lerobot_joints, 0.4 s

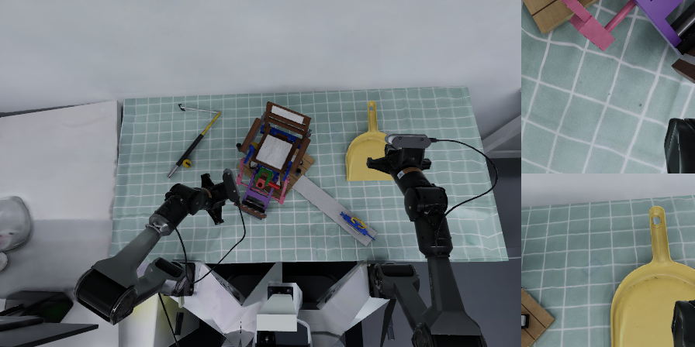R joints 0 57 -48 5 34 1, 310 -285 268, 76 4 -65, 0 -100 -7, 0. L joints -26 74 -40 -8 44 50, 218 166 119, 22 -21 -95, -94 -31 -15, 0. Camera 0 -11 1062, 30 6 -95, 1 -100 -6
{"right_j1.pos": 0.2, "right_j2.pos": 57.5, "right_j3.pos": -48.0, "right_j4.pos": 4.5, "right_j5.pos": 34.2, "right_j6.pos": 0.9, "right_grip.pos": 0, "left_j1.pos": -26.4, "left_j2.pos": 73.6, "left_j3.pos": -40.0, "left_j4.pos": -8.2, "left_j5.pos": 43.9, "left_j6.pos": 50.1, "left_grip.pos": 0}

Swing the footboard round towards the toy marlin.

{"right_j1.pos": -3.0, "right_j2.pos": 47.6, "right_j3.pos": -42.7, "right_j4.pos": 6.1, "right_j5.pos": 28.6, "right_j6.pos": -5.3, "right_grip.pos": 0, "left_j1.pos": -29.5, "left_j2.pos": 85.5, "left_j3.pos": -39.3, "left_j4.pos": -3.1, "left_j5.pos": 33.2, "left_j6.pos": 50.1, "left_grip.pos": 0}
